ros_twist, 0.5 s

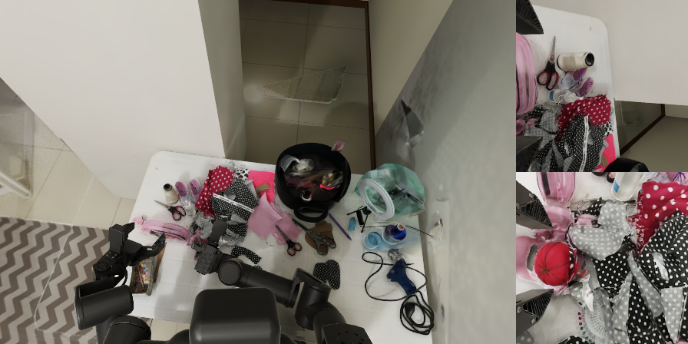R 366 163 31, 36 19 -91, -28 -91 -30, 72. L 378 328 234, 79 -22 -57, -27 -96 -1, 108. Camera 55 -46 1269, 47 2 -88, 5 -100 0

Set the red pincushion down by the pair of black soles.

right_twist: {linear: {x: 0.000, y: 0.000, z: 0.001}, angular: {x: 0.01, y: 0.00, z: 0.02}}
right_gripper: {position: 0.032}
left_twist: {linear: {x: 0.000, y: 0.000, z: 0.000}, angular: {x: 0.00, y: 0.00, z: 0.00}}
left_gripper: {position: 0.108}
